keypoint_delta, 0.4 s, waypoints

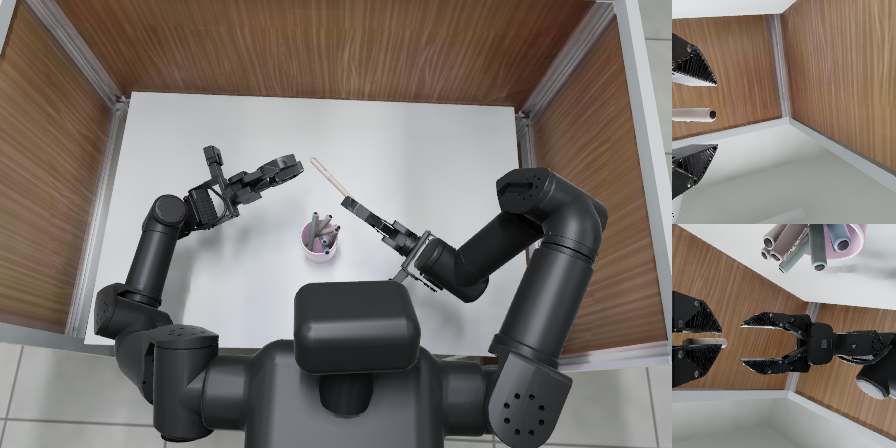R 29 1039 386, -79 5 61, -20 -96 -19, 12. L -87 1042 483, 90 -24 36, -19 -97 -18, 56. Camera 1267, 0 95 31, 100 0 0

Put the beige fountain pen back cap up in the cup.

R500500500498489498503511503 L535494501502519503495480497
